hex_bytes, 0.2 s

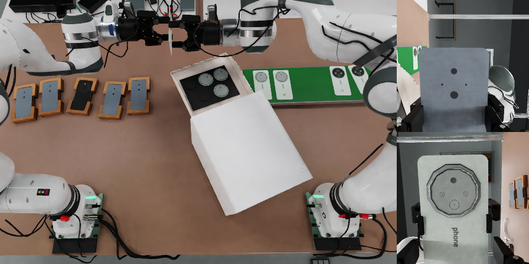R -110 647 599, -100 0 -2, 0 100 0, 89. L -111 647 626, 100 0 2, 0 -100 0, 73. Camera 1047, -2 94 35, 100 2 0

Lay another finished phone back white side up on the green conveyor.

8008008008008008000778008008008008008004D0
